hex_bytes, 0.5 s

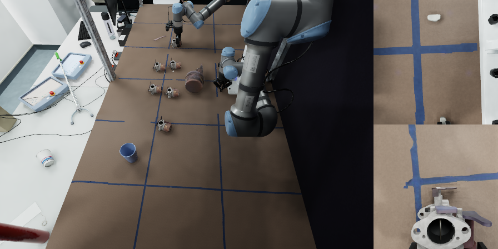R -81 1001 1535, 0 100 0, 13 0 99, 77. L 236 1004 984, 0 100 0, 99 0 -10, 7. Camera 1017, -1 83 56, 100 1 0

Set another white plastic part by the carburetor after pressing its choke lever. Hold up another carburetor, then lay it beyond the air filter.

7F97FD7F58008147FFB5B800800800800800800FFF
